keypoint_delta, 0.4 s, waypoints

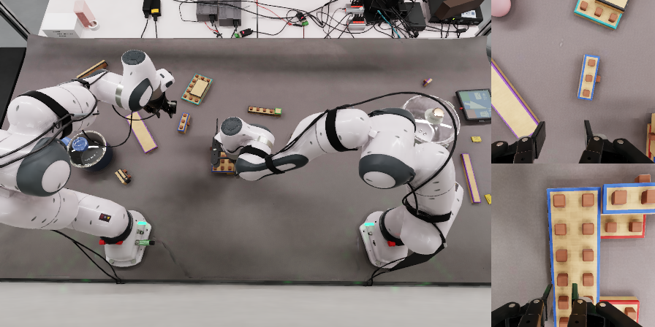R -40 1149 406, 4 100 -3, 3 3 100, 25. L -347 1043 594, -1 100 0, 100 1 -2, 49. Camera 1214, -1 94 34, 100 1 0

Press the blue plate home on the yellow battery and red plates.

R553495497506500504505500495 L500500500496500500505500500
